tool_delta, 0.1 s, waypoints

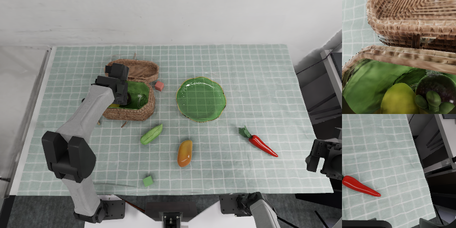R 494 547 17, 33 82 46, 94 -25 -23, 74. L -281 696 298, -42 84 34, 90 42 7, 55. Camera 755, 0 94 33, 100 0 0

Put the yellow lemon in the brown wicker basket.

R500500500500501500500 L503501496499499500518
